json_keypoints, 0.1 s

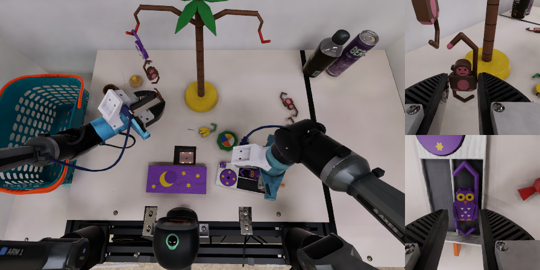R 179 -194 34, -19 -1 -98, 97 -18 -18, 34. L 389 114 86, 63 -72 -30, -75 -66 0, 30. Camera 140 -27 583, 28 1 -96, 1 -100 -1
{"right": {"points": [201.7, -192.4, 152.1, 153.2, -189.2, 39.1, 205.4, -199.1, 29.3]}, "left": {"points": [314.0, 200.5, 122.0, 370.6, 97.8, 86.4, 408.3, 130.8, 86.4]}}

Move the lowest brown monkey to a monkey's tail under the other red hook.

{"right": {"points": [205.5, -192.5, 161.0, 158.2, -188.8, 47.5, 210.4, -199.4, 38.3]}, "left": {"points": [311.0, 201.7, 126.3, 369.1, 99.4, 93.3, 403.9, 129.5, 93.3]}}
